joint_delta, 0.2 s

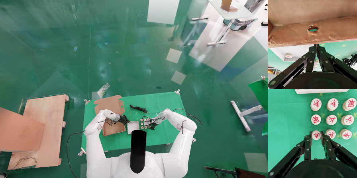R joints 93 -54 -85 73 -97 -62 34, 333 -170 28, -4 24 -97, 100 1 -4, 24. L joints -91 69 79 -40 81 59 173, 410 56 25, 1 -45 -89, 100 2 0, 2. Camera 55 0 1442, 48 -2 -88, -7 -100 -2

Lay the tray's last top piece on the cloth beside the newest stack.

R489493500484499511488496 L500500500500500500500498
